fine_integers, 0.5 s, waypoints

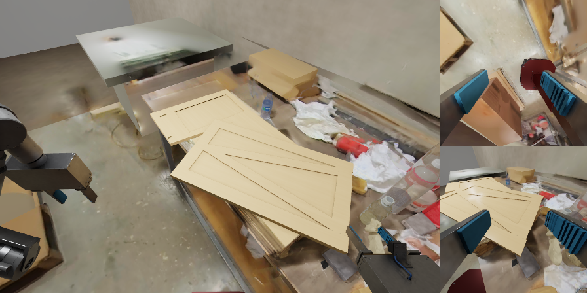R 265 -383 278, 92 0 -38, 0 -100 -2, 74. L 356 387 301, 3 -2 -100, 2 -100 2, 74. Base. Head 0 47. Camera 57 -1 818, 69 -1 -72, -1 -100 1
26467,-38258,27826,-26026,160,-17385,7400,35550,38672,30066,31242,298,542,7400,0,0,0,0,8136

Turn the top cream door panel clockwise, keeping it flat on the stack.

26465,-38270,27825,-26004,151,-17405,7400,35570,38643,30088,31223,280,566,7400,2277,1072,353,0,8136
